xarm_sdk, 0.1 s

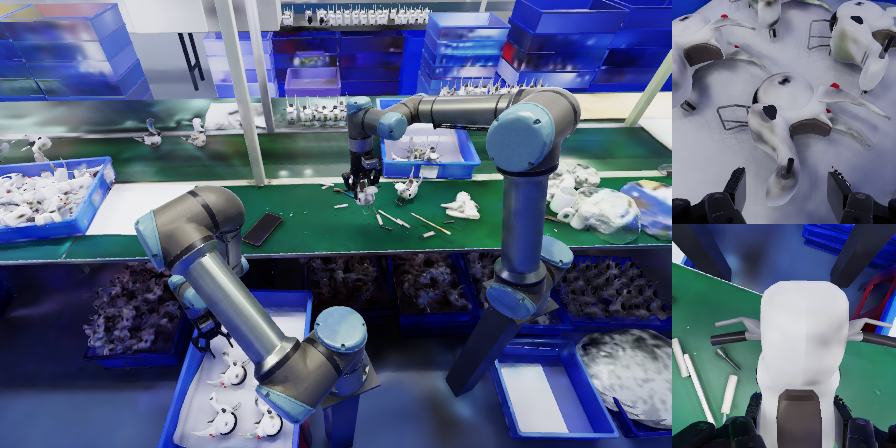R 468 30 168, -19 0 -98, 0 100 0, 50. L 317 633 -252, -49 -16 -86, -28 96 -3, 62. Camera -342 450 927, 66 -26 -71, -37 -93 0
right.set_servo_cartesian([467.8, 30.1, 168.4, 180.0, -11.2, -179.9])
right.set_gripper_position(485)
left.set_servo_cartesian([316.8, 633.0, -252.3, -178.3, -31.0, -164.7])
left.set_gripper_position(598)

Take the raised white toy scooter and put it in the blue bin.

right.set_servo_cartesian([468.4, 45.4, 172.4, 179.4, -12.1, -175.9])
right.set_gripper_position(99)
left.set_servo_cartesian([316.8, 633.0, -252.3, -178.4, -30.9, -164.8])
left.set_gripper_position(600)
